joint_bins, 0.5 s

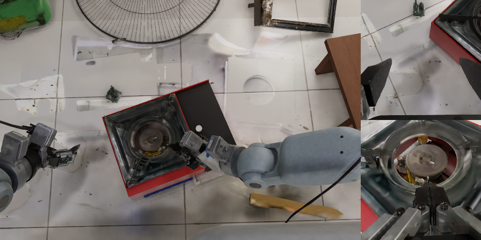R joints -6 61 -93 91 65 5 17, 354 84 126, 32 68 -66, 89 -45 -3, 2. L joints 95 3 -8 -113 -73 4 -7, 353 355 226, 53 -24 -82, -42 -91 -1, 81. Camera 105 62 1183, 30 -1 -96, -2 -100 0

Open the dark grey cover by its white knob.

127 128 128 128 128 129 129 56 128 128 128 128 128 128 128 201
